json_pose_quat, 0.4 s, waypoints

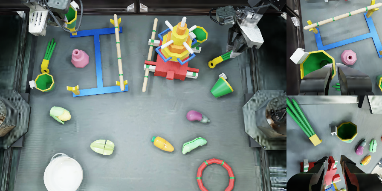R 205 -310 124, -42 29 -86, -91 -11 41, 20. L 271 221 188, 3 -42 -91, -98 15 -11, 4. Camera -151 -21 908, 26 0 -97, 0 -100 0
{"right": {"position": [0.205, -0.310, 0.124], "rotation": [0.041, 0.697, -0.666, -0.262], "gripper": 0.020}, "left": {"position": [0.271, 0.221, 0.188], "rotation": [0.124, 0.628, -0.748, 0.175], "gripper": 0.004}}

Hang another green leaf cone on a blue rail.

{"right": {"position": [0.127, -0.349, 0.081], "rotation": [0.035, 0.691, -0.610, -0.386], "gripper": 0.021}, "left": {"position": [0.219, 0.092, 0.181], "rotation": [0.136, 0.635, -0.753, 0.105], "gripper": 0.000}}
